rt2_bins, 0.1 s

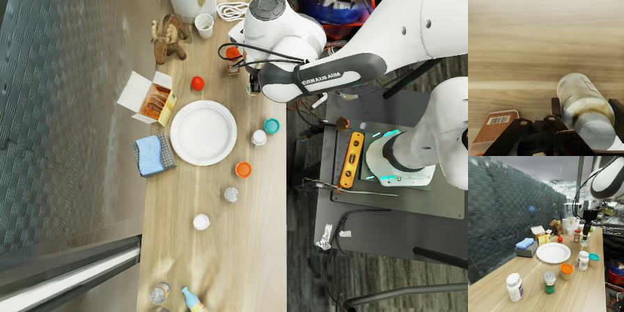R 488 -125 97, 1 1 -100, -15 99 1, 43. Camera 473 254 932, 4 -17 -99, -98 -18 -1

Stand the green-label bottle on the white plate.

0 133 133 129 128 128 128 246
